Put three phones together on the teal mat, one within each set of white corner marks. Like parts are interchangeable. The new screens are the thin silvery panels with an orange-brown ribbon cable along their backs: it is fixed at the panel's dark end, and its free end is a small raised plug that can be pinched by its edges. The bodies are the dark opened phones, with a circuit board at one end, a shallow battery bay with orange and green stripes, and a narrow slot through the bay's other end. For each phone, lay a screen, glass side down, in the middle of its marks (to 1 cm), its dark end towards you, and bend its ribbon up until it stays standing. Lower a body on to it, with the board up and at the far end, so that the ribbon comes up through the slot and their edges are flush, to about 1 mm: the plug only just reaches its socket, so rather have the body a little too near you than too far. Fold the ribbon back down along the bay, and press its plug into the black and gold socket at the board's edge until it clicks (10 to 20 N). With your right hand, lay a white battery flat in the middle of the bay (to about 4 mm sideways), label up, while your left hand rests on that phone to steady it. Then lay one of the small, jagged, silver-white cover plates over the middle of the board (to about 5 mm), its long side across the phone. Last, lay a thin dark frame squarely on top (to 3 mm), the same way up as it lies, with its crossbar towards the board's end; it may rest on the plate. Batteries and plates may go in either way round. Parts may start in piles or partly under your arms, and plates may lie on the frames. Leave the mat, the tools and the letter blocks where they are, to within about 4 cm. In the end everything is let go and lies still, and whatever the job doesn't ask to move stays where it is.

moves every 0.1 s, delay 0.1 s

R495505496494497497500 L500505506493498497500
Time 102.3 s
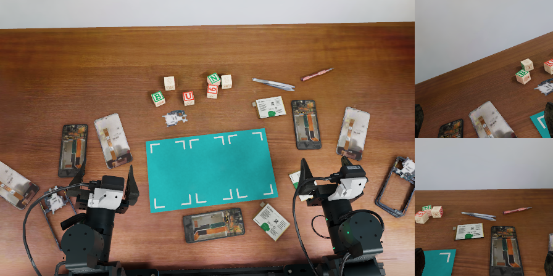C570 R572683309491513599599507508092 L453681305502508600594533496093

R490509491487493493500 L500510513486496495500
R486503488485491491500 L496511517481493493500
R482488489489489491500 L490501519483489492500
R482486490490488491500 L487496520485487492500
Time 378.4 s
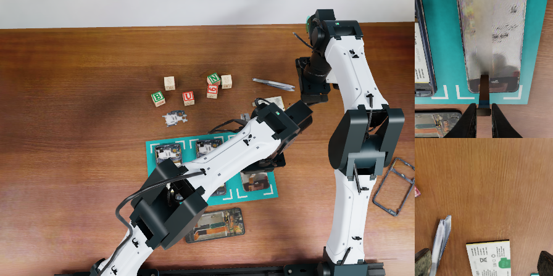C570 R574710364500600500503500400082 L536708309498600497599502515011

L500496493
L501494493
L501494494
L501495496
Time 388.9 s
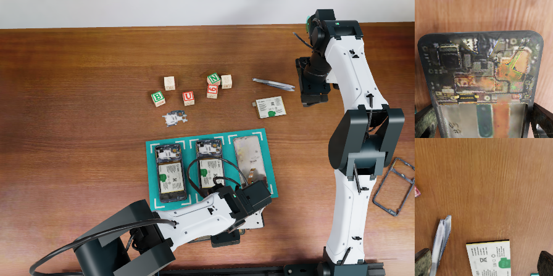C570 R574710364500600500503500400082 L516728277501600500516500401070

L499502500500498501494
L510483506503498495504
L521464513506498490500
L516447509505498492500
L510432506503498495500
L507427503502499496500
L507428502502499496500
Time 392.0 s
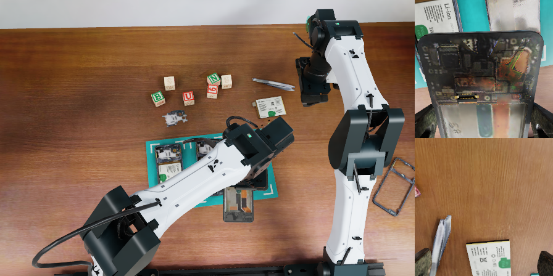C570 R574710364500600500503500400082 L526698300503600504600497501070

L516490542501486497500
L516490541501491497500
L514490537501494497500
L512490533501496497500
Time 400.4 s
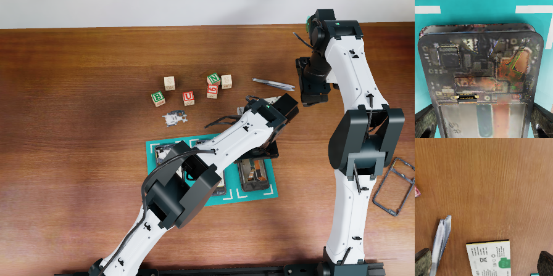C570 R574710364500600500503500400081 L537726322500600501599500515070

L496501503
L496500503
L496500503
L497499503
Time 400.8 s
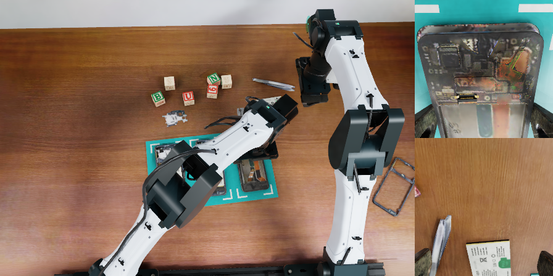C570 R574710364500600500503500400081 L537726322500600500599500515070

L498499503
L498499502
L499499502
L499499502
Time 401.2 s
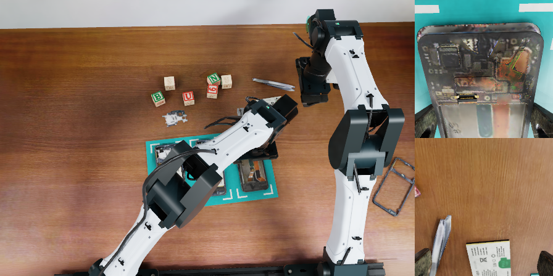C570 R574710364500600500503500400081 L537726322499600500599501515070

L499499502
L499499502
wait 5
L500500500
L500500500500500500521
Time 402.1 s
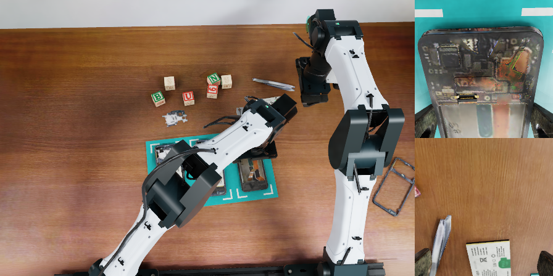C570 R574710364500600500503500400081 L536726323499600501599501515070

L500500500500500500521
L500500500500500500512
hold
hold
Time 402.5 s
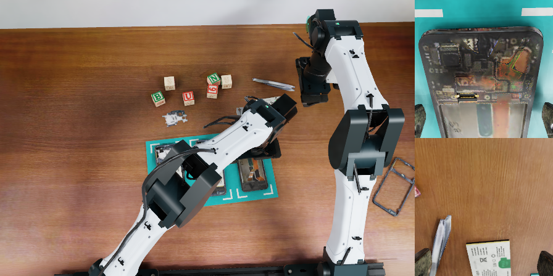C570 R574710364500600500503500400081 L536726323499600501599501515089

hold
L506483505503500497500
L511465511506500494500
L512449504505501495495
L511437496503502496495
L505433487502501497483
L503433482502499497485
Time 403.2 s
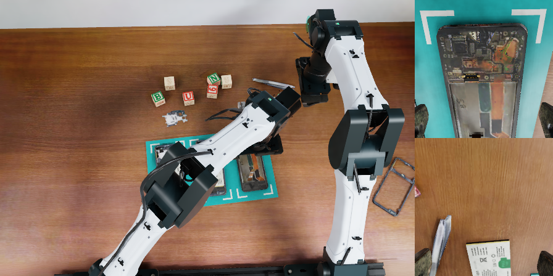C570 R574710364500600500503500400081 L536719323498600500599502515085

L501448472500499498474
L500463467499498499480
L503476465499498499472
L504484462499498499481
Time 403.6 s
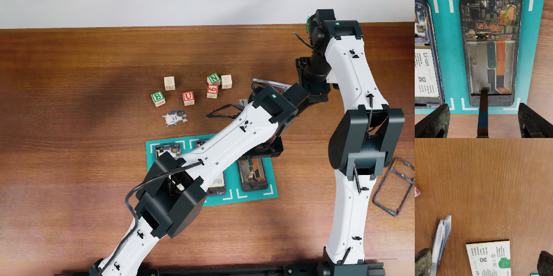C570 R574710364500600500503500400081 L535704316497600499599503514047

L507488462500498498472
L508487463501497497480
L509493471501497497477
L507500478501497497486
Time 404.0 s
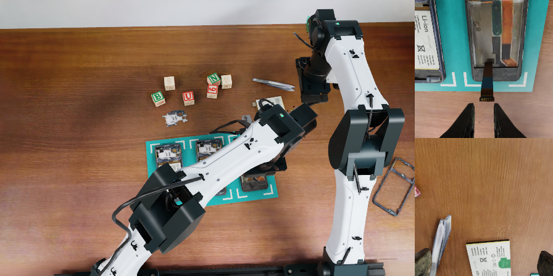C570 R574710364500600500503500400081 L536703305495600497599505513008

L505502485501497497500
L502502490500497498500
L502499495500498497500
L502498497501498497500
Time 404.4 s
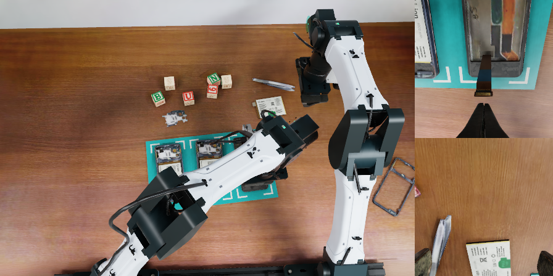C570 R574710364500600500503500400081 L536707302495600498599505515000

L501499497
L500499498
L500499500
L500500500
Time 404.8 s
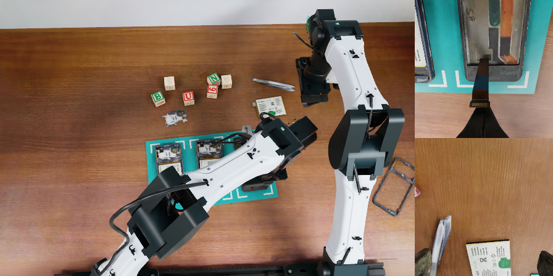C570 R574710364500600500503500400081 L537709302496600498599504515000

L500500499
L499499498
L499497498
L499496498
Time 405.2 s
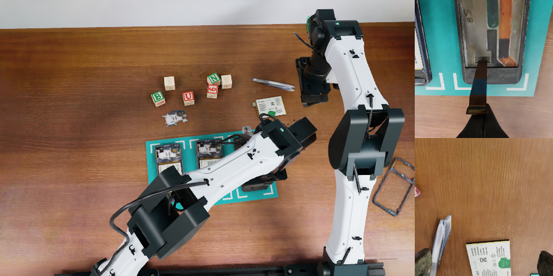C570 R574710364500600500503500400081 L537710303497600499599503515000

L499496498
L500496498
L501495499
L501494499
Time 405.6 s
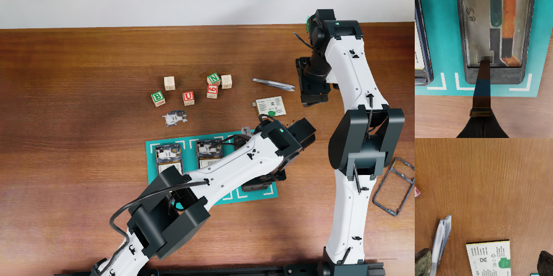C570 R574710364500600500503500400081 L537711302496600498599504515000

L501495499
L501497499
hold
hold
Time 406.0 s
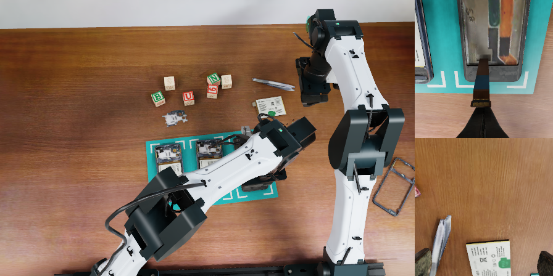C570 R574710364500600500503500400081 L537709302498600499599502516000

hold
L499508505
L498515510
L496520513
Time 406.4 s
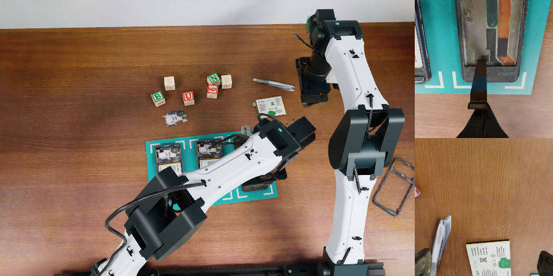C570 R574710364500600500503500400081 L537709303499600499599501516000

L494525513
L495530511498502503500
L494533509497503504500
L494529504496503505500
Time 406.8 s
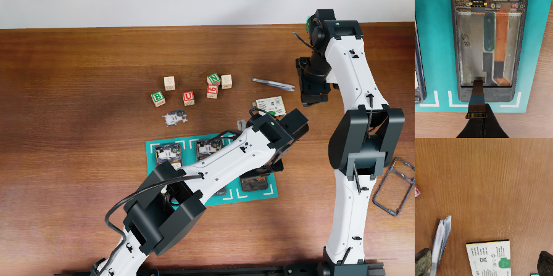C570 R574710364500600500503500400081 L537713309502600502598498520000

L495527503496504505500
L497526503497504504500
L498526503498504503500
L498522502498503503500
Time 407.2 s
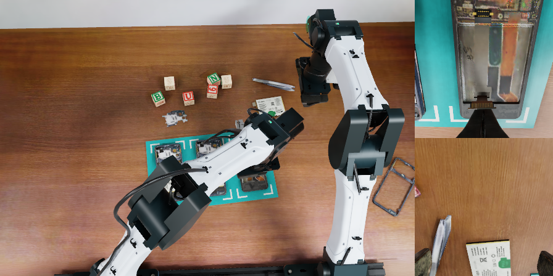C570 R574710364500600500503500400081 L536717311501600501598499519000

L496522499497503504500
L497524498497503504500
L497525498497503504500
L496526497497503504500
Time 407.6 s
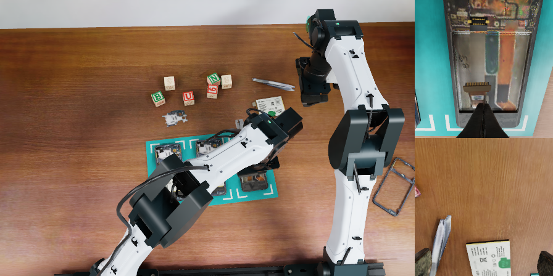C570 R574710364500600500503500400081 L536719312501600501598498519000

L495524497497503504500
L495521497497503504500
L496519497497503504500
L496517497497503504500
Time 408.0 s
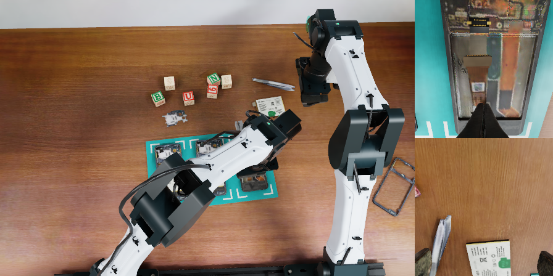C570 R574710364500600500503500400081 L536721312501600501598499519000

L496517497497502504500
L497514498498502503500
L499507499
L499502500
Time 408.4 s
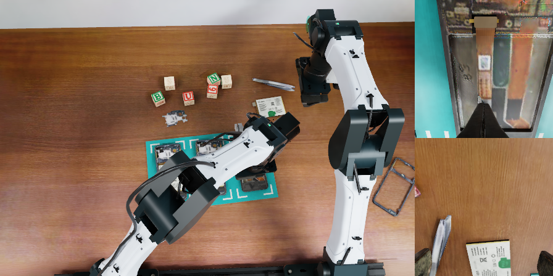C570 R574710364500600500503500400081 L535725311498600498599502517000

hold
hold
L506483506503500497500
L512466511506500493500
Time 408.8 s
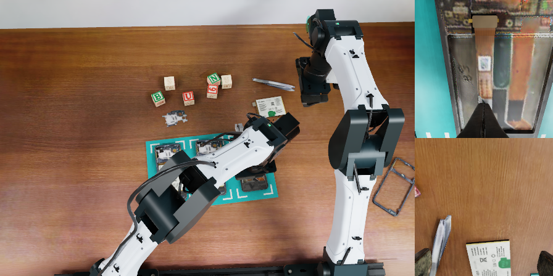C570 R574710364500600500503500400081 L535725311498600498599502516000

L509464511504500495500
L505464510503500497500
L500476519501500499500
L497488528500500500500
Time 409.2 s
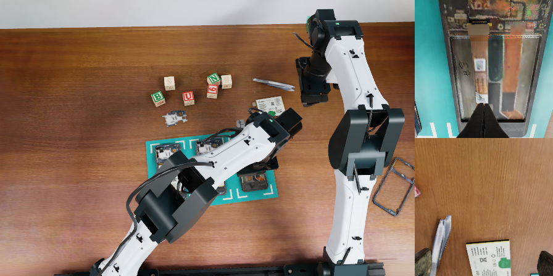C570 R574710364500600500503500400081 L536722312498600498599502516000

L498494526
L496500523
L498496521
L502491523
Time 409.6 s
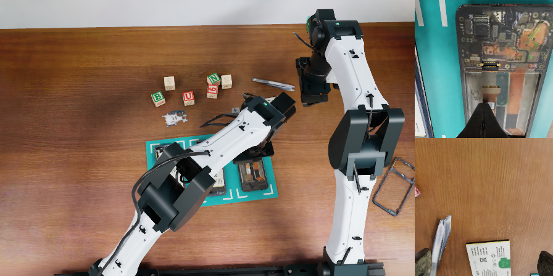C570 R574710364500600500503500400081 L533720319497600497598504518000

L502491518502501498500
L502497513
L502501508
L503502506
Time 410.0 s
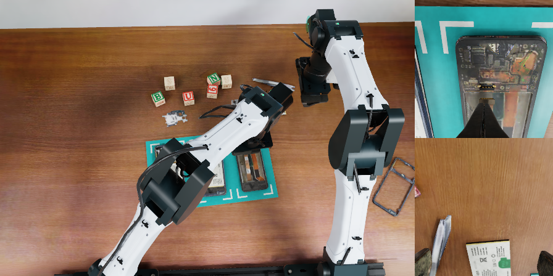C570 R574710364500600500503500400081 L532720325498600497599503517000

L502502505
L503502505
L504504504
L502506502
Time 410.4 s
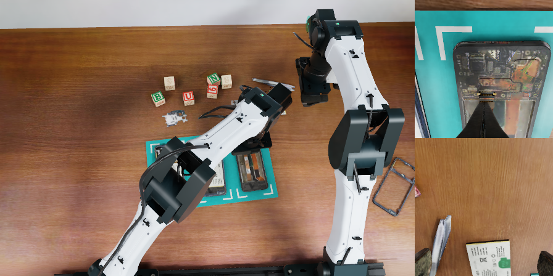C570 R574710364500600500503500400081 L533722325498600498599503516000

L501507501
L499505499
L499503499
hold
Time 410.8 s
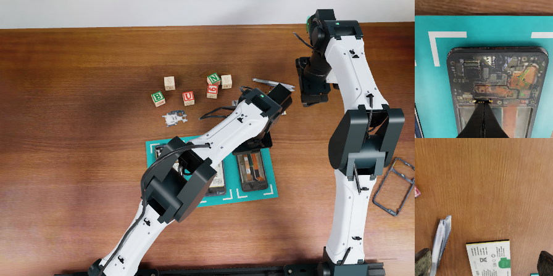C570 R574710364500600500503500400081 L533723326498600498599502516000

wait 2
L498507497499500501500
L496513495497500503500
L494517493496500504500
L493520492495500505500
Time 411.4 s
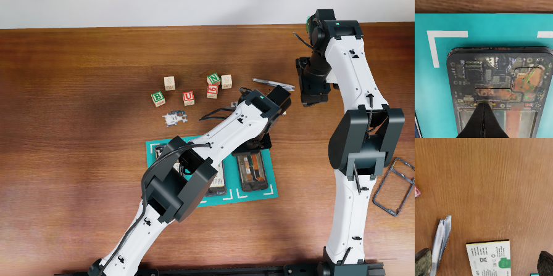C570 R574710364500600500503500400081 L533725326498600498599503516000

L493520492495500505500
L492524490494500505500
L491527490494500506500
L489530487493500507500
L489530487493500507500
L488532486492500507500
L487535485492500508500
L486537484491500509500
L485540483490500509500
L484541482490500509500
L485541483490500509500
L484541482490500509500
L484541482490500509500
L484541482490500509500
L484541482490500509500
L484541482490500509500
L484541482490500509500
L484541482490500509500
R485502497499496500500 L487533486492500508500
R471503494499492500500 L490526489494500506500
R463503492499491500500 L492521491495500505500
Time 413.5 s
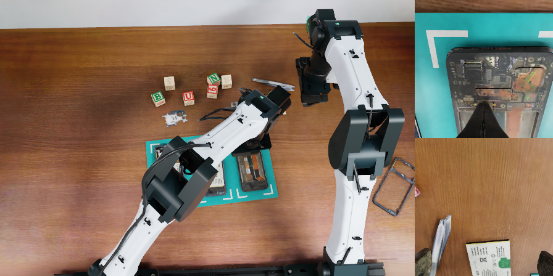C570 R574710364500600500503500400081 L533725325498600497599503516000

R458505493499489500500 L496511495497500503500
R460503500502490501500 L500502500500500500500
R473508502502493501500 L504488504502500498500
R483515500501496500500 L508475508505500496500
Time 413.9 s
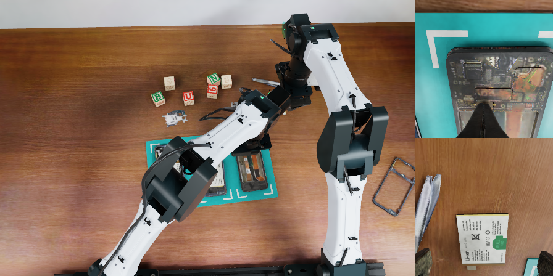C570 R561713362501600499514499401081 L533725325498600497599503516000

R489519497 L511464512507500493500
R492515496 L500463506508503496500
R493508497 L486464499508505499500
R494505498 L477468498513508499500
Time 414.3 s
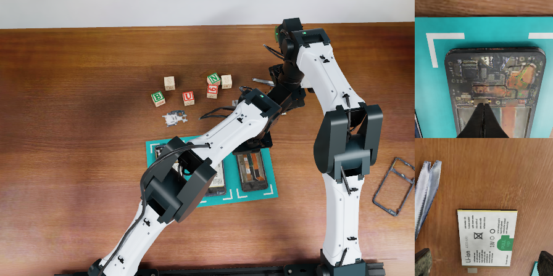C570 R559716363500600500516500401081 L533723326499600499599501515000

R494505498 L475472505519510497500
R494505498 L472476507522512498500
R495505498 L470477507522513499500
R496505498 L470478507522513500500
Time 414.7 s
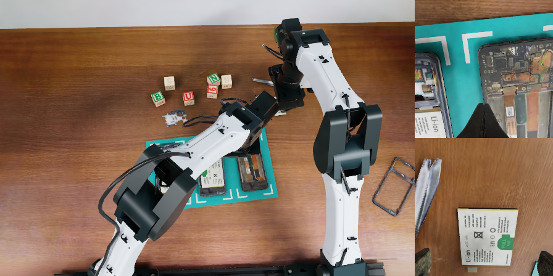C570 R559716363500600500517500401081 L527720325504599512600496506000

R498504499 L471478507522513500500
R499503499 L471478507522513500500
R500502500 L471478507522513500500
R500502499 L471478507522513500500
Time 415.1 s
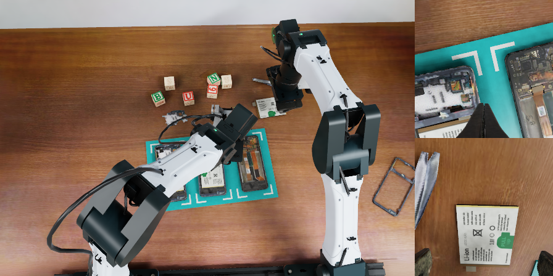C570 R558717362500600500518499402081 L518718326511594533599492492000

L471479506522513500500
L472480505521513501500
L473481504521514501500
L476482504520513500500
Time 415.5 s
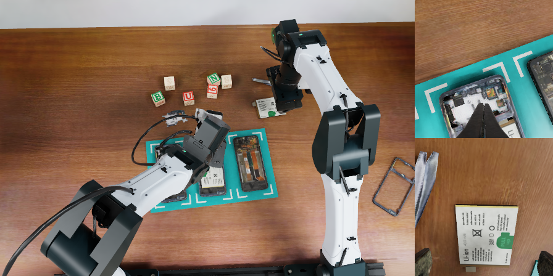C570 R558717362500600499517499401081 L509715328519584551597491479000

L480484502517513500500
L486486500514512500500
L495487499509510500500
L498486499508508499500
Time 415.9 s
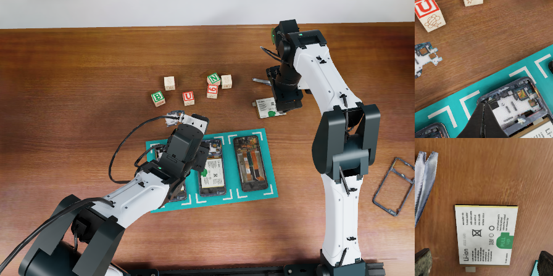C570 R558717362500600499517499401081 L500713330524572564595496468000

L499484501509507498500
L496484502509507497500
L495486502509507498500
L496486501509507497500
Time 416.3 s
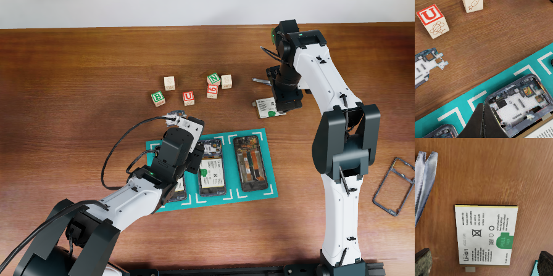C570 R558717362500600499517499401081 L498713330529568568593499462000

L498486500508507498500
L501486500506505498500
L504486501505504498500
L505486501504503497500
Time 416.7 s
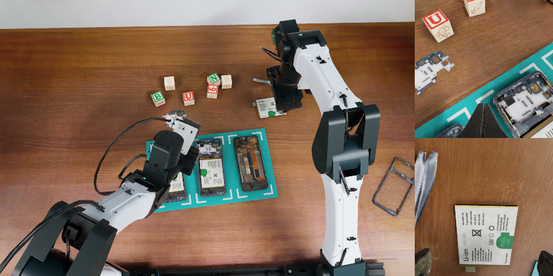C570 R558717362500600499517499401081 L496712330532564570591501458000

L504486501503502497500
L504486501503502497500
L503486502503502498500
L503490501503501498500
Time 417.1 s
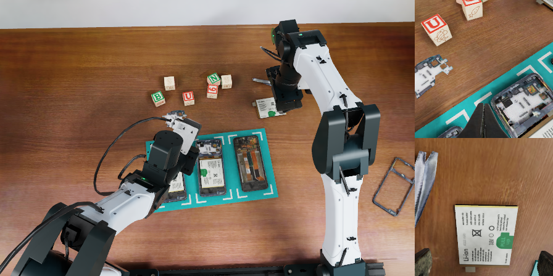C570 R558717362500600499517499401081 L496711330533563570590500457000

L502494501
L501498500
hold
hold
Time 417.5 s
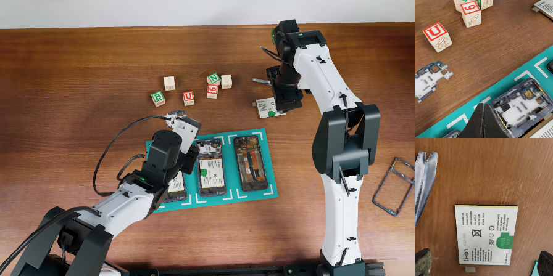C570 R558717362500600499517499401081 L497709330535561571590500456000

hold
hold
hold
R501508500
R502514500
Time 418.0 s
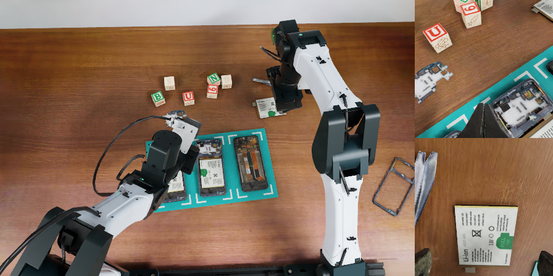C570 R558718362501600500517499401081 L497709330535561571590500456000

R503517499
R504515499500501500500
R504511499
R505508499
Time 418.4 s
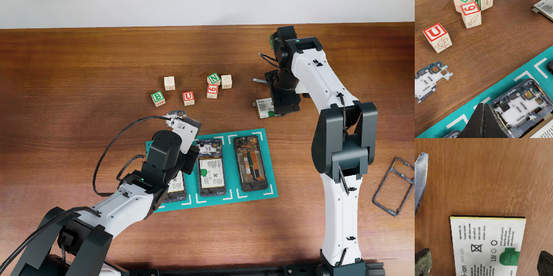C570 R558723362500600500517500401081 L497709330535561571590500456000

R505503500
R504503501
R504505501
R504506501
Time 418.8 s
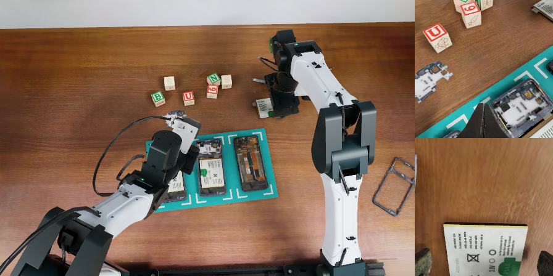C570 R558726362500600500517500401081 L497709330535561571590500456000

R505504500
R505502500
R505500501
R504499501
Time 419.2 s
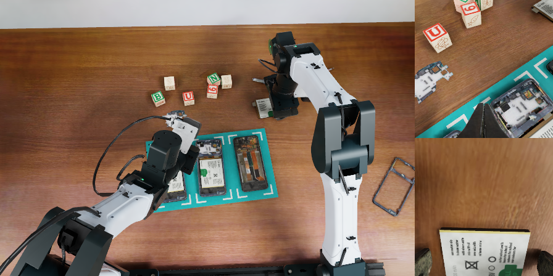C570 R558727362500600500517500401081 L497709330535561571590500456000

R504499501
R504499501
R503499501
R502499501
R502499501
R502499501
R502499501
R502499501
R502499501
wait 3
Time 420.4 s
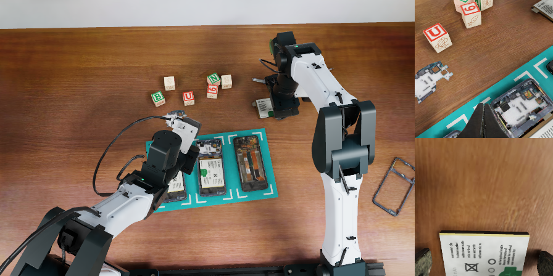C570 R558727362500600500517500401081 L497709330535561571590500456000

hold
R500499501501500500471
R500499501501500500471
R500499500500500500487
R500499500500500500494
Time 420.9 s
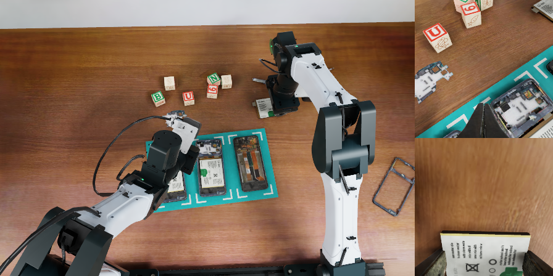C570 R558727362500600500517500401059 L497709330535561571590500456000

R500500500500500500494
R500499500500500500494
R500500500500500500504
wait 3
R499489505503500500500 L512501491500505500500
R498478509505500501500 L525502482500509500500
R498467514508500501500 L535504475500512500500
R497465517509500501500 L529503479500510500500
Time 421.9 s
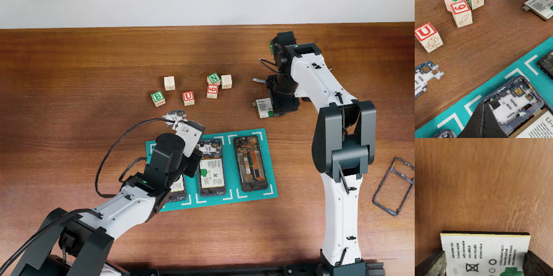C570 R558727362500600500517500401059 L501710327538561569588500452000

R493462510508496501500 L527507479499509501500
R490460501505493501500 L528511477498510502500
R486457495504490500500 L533515473497512502500
R486458500506491501500 L523516479497508502500
